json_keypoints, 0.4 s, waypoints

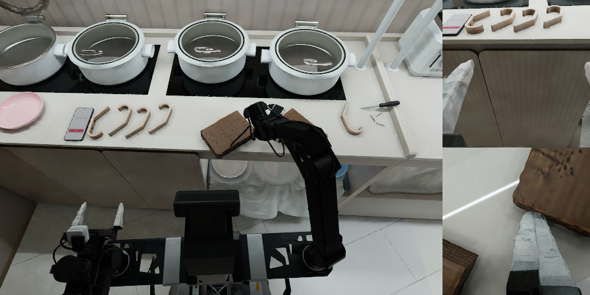R 443 -230 34, 54 -34 -77, -53 -85 0, 0. L 133 329 120, 100 -1 -4, -1 -100 -5, 99. Camera -94 -30 834, 50 0 -86, -3 -100 -2
{"right": {"points": [377.4, -188.8, 125.5, 448.0, -221.7, 33.7, 437.3, -238.6, 33.7]}, "left": {"points": [12.8, 330.7, 124.8, 131.9, 269.9, 116.7, 133.5, 388.9, 122.8]}}

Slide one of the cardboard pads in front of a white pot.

{"right": {"points": [418.0, -228.3, 124.4, 489.0, -261.2, 32.8, 478.2, -278.0, 32.7]}}
